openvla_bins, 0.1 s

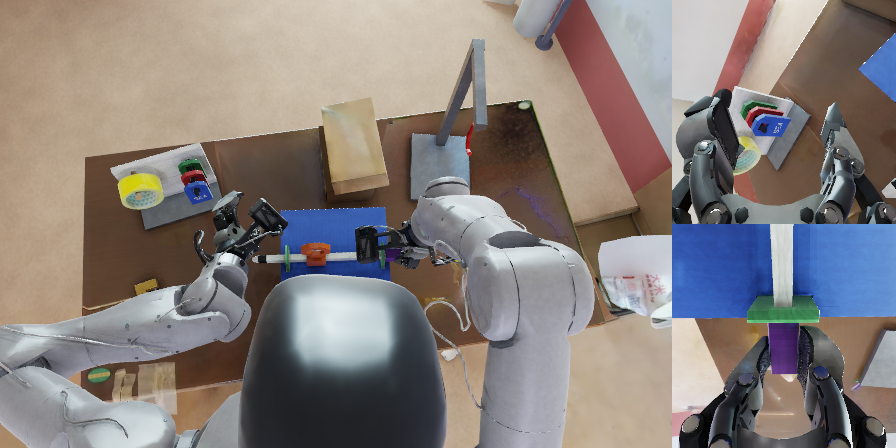R 132 64 1102, -24 35 90, -5 -93 35, 24. L -183 -29 1052, 8 -70 71, 60 60 53, 71. Camera 1224, 1 -35 -93

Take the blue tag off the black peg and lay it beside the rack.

128 128 128 128 128 128 0 121 125 131 135 122 117 153
